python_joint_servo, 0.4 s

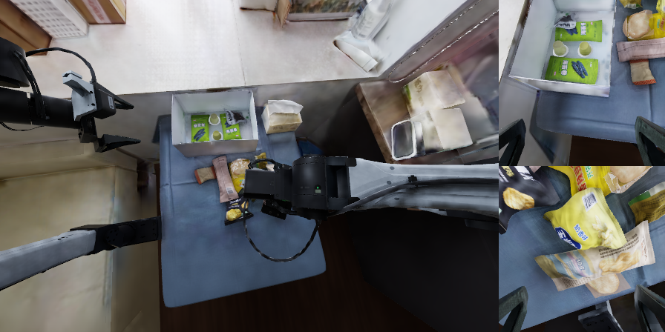R joints 77 96 77 -72 0 14, 65 -114 131, -1 -1 -100, 89 -46 0, 96. L joints -8 86 76 -62 37 72, 299 255 212, 15 -63 -76, -99 -11 -10, 97. Camera 67 -6 569, 20 -9 -98, -16 -99 6
right.servo_j([1.346, 1.669, 1.344, -1.262, -0.005, 0.249])
right.gripper.move(0.096)
left.servo_j([-0.145, 1.507, 1.329, -1.090, 0.648, 1.253])
left.gripper.move(0.097)

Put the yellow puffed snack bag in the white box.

right.servo_j([1.324, 1.743, 1.377, -1.226, -0.001, -0.143])
right.gripper.move(0.097)
left.gripper.move(0.098)
